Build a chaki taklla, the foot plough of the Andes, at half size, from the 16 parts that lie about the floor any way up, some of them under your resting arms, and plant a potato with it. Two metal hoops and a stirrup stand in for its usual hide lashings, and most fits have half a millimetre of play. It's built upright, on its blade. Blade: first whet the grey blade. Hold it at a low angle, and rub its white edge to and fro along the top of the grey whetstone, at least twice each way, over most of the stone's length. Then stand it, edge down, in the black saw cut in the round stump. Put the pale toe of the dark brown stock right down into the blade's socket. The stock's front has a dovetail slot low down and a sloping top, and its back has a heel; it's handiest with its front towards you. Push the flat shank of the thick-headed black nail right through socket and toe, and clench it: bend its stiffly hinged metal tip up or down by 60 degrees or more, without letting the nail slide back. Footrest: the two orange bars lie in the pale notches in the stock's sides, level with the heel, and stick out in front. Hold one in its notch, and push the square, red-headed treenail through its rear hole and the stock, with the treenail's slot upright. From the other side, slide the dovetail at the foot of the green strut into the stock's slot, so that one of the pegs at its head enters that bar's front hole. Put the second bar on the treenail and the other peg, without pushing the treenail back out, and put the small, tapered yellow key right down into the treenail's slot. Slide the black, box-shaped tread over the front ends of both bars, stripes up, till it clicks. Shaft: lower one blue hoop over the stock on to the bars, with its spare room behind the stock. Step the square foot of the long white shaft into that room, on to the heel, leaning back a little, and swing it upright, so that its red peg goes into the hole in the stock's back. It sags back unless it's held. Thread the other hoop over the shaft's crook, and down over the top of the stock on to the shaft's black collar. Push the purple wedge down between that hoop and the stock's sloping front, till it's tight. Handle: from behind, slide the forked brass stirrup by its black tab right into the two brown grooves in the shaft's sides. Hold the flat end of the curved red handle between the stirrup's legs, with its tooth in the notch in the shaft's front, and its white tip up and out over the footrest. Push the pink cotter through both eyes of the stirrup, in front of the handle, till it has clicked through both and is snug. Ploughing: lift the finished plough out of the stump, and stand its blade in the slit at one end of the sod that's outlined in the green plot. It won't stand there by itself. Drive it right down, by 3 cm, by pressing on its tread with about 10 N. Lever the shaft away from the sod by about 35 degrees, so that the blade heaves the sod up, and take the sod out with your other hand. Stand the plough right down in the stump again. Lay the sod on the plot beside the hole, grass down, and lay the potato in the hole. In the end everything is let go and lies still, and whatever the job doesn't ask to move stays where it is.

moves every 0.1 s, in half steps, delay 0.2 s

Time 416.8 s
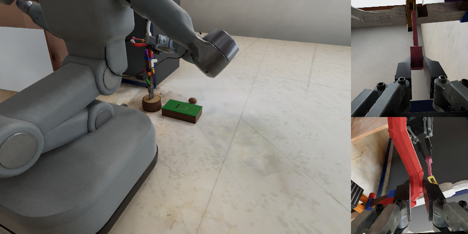C534 R458572536436517575519409537016e527547391 L437572572596503526496600504014e299513531

R468478526508494503490
R469476528509494505490
R474482521508496503490
R481488516505498502490
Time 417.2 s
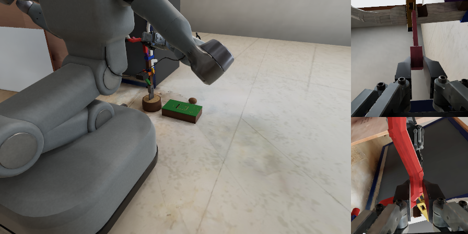C534 R453569540433512573519407533016e526554397 L437572572596503526496600504014e299513531

R488492508
R498496510
R502498514e509504518
R503498516501498502490e509504520
